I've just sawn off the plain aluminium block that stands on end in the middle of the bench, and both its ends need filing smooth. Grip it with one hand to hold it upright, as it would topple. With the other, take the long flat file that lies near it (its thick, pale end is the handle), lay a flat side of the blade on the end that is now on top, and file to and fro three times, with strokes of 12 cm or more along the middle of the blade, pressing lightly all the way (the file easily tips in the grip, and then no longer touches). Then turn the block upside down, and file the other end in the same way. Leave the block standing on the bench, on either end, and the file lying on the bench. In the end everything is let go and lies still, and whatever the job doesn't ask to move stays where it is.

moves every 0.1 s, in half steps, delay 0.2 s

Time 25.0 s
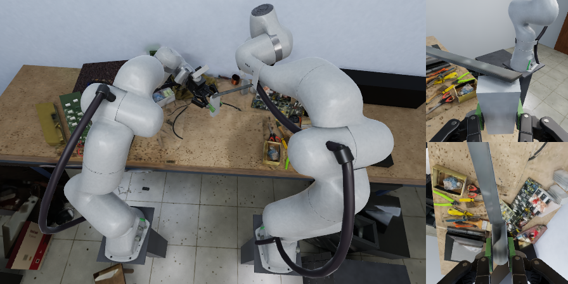C561 R569690426527596507476500597023e577614304 L516705401569524432432492427042e445636345

R491478509495498494490 L507514513471500493490
R491480511496498496490 L506514515465500490490
R489484513496496496490 L506514515456500485490
R492490515 L504516516450500481490
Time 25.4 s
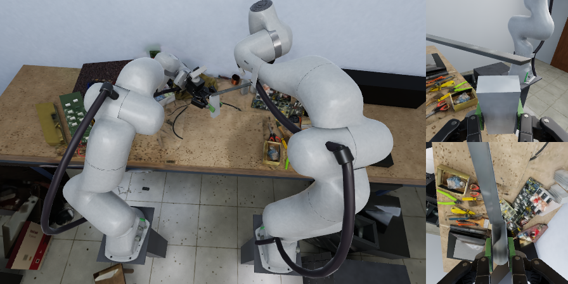C561 R568687425527596505476501597023e577614304 L516705401571511431432486428042e445640349

R494496517 L502520516446500480490
R496498517 L502522518446500480490
R498500516 L502520516446500480490
R498500516 L503518514426514520490
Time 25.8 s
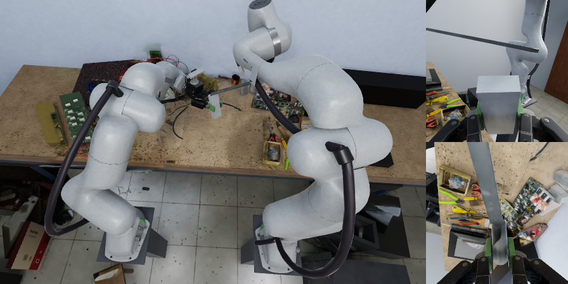C561 R567685425528596505476502597023e576614305 L516704401572487432431477431042e444646355

R501500514 L503516512413528554490
R505498510 L503512512427530554490e492528519
R506496503 L505508512421536567490e489518513
R508496499 L503508510416540575490
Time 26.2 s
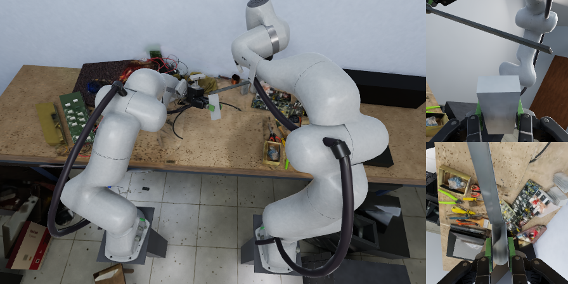C561 R566686427528596504475503597023e576615307 L516705402571469437431450448042e443653360

R508496497 L503516506431534566490
R508498497 L502522504423538573490
R506498495 L504524502418540579490
R504498496 L504524500431534566490
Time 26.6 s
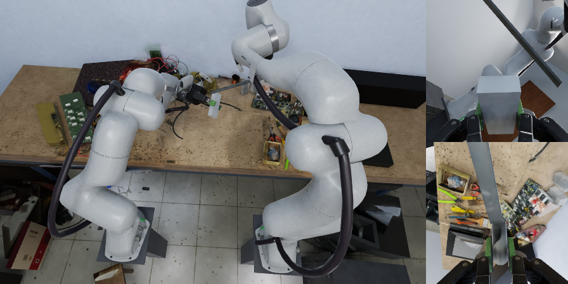C561 R567686427528596504475504597023e576615308 L516703403570467437448416485042e442654361

R502498496 L504524502423538573490
R499500494 L504524502416540579490
R499500494 L502524502431534566490
R501500494 L502522502421538573490
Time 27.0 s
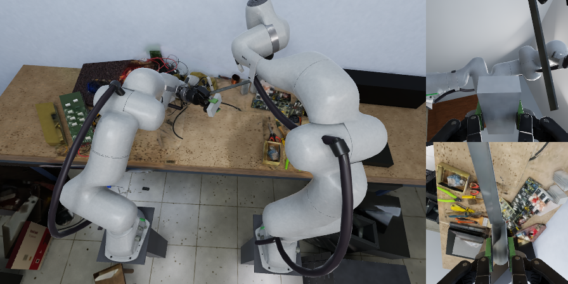C561 R567686428529596504475504597023e576615308 L516703403570468437481406527042e442654361

R501500494 L502522502416540577490
R502500496 L502522502429534566490e493514511
R502500496 L504522502421536573490e491514511
L504522504416540579490
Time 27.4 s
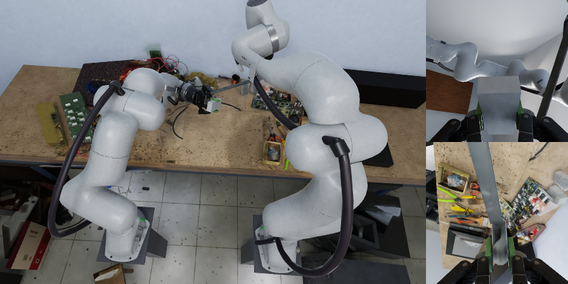C561 R567685427529596504474504597023e576615308 L516703403570468436521424562042e442654361

L502526502431534568490
L502528500431534570490
L504528500425538574490
L504528500444530558490
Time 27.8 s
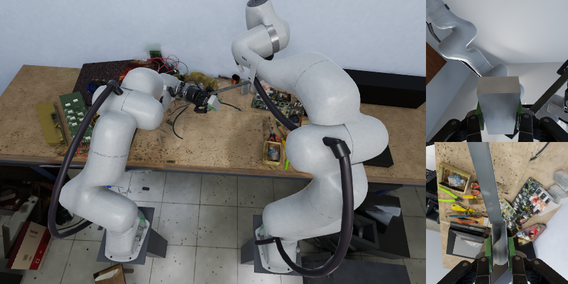C561 R567685427529596504474504597023e576615307 L516703403570466437553464577042e440654361

L504528500466518538490
L506528499486508520490
L506528499493506513490
L506528499497504510490
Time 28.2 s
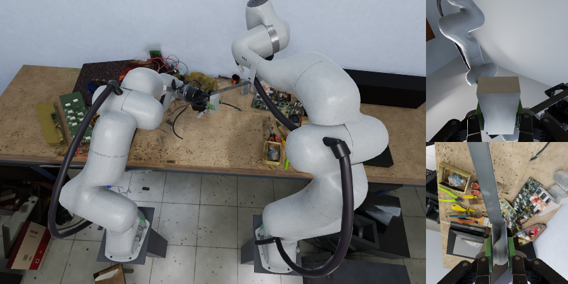C561 R567685427529596504475504597023e576615307 L515703403570466437567499574042e440654361

L506528499497504510490
L504526498499504508490
L502522498
L502514498
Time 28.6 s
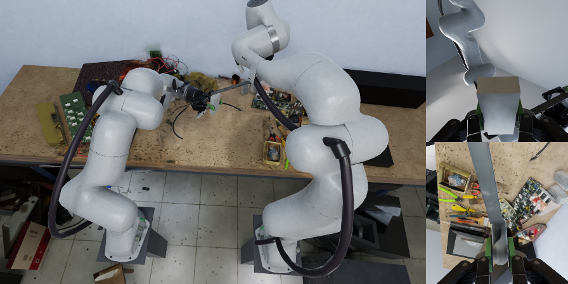C561 R567685427529596504475504597023e576615307 L516704403570467437567503574042e440654361

L502506500
hold
hold
hold
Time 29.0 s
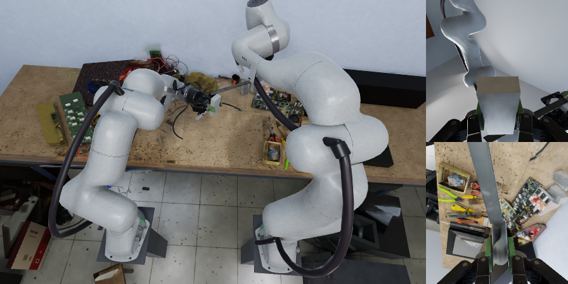C561 R567685427529596504474504597023e576615307 L516706403570468436568504573042e441655362

hold
hold
hold
R496516502
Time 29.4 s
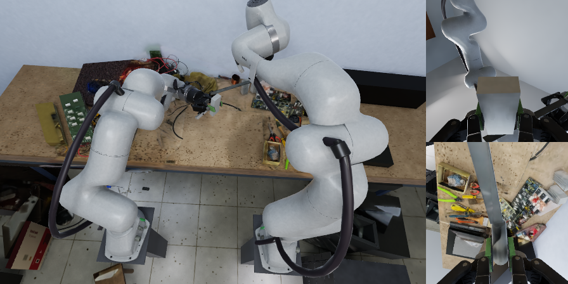C561 R567685427529596504474503597023e576615307 L516706403570469436569504573042e441655362

R494530503
R496542504
R499548506502500496490
R503544508501500492490
R505536510503500488490
R503526508503500488490
